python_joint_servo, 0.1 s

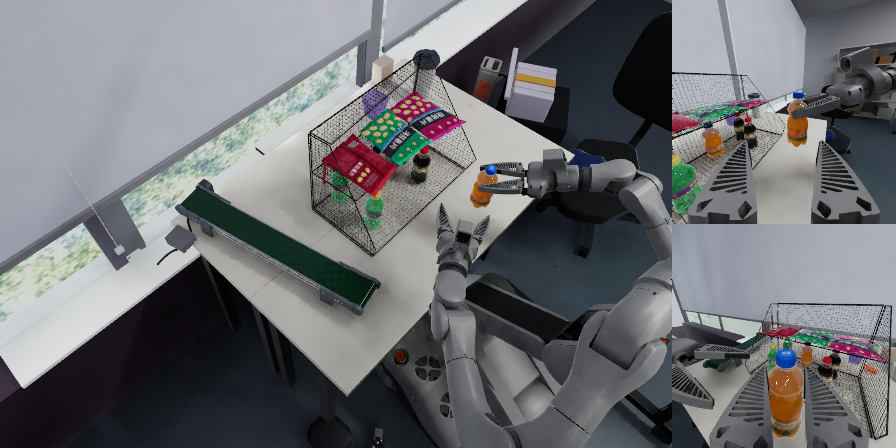R joints -103 -8 7 -143 -1 -46 46, 510 -73 243, 73 63 -27, 65 -76 0, 63. L joints 106 61 5 -128 -45 10 -20, 469 40 213, 56 -79 -25, -82 -57 -2, 118. Camera 22 820 1330, 46 -35 -82, -60 -80 1
right.servo_j([-1.801, -0.148, 0.130, -2.499, -0.017, -0.801, 0.811])
right.gripper.move(0.063)
left.servo_j([1.844, 1.059, 0.080, -2.240, -0.793, 0.173, -0.356])
left.gripper.move(0.118)

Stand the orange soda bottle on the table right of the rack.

right.servo_j([-1.829, -0.119, 0.227, -2.488, 0.001, -0.773, 0.811])
right.gripper.move(0.038)
left.servo_j([2.000, 1.104, -0.044, -2.247, -0.824, 0.118, -0.399])
left.gripper.move(0.120)
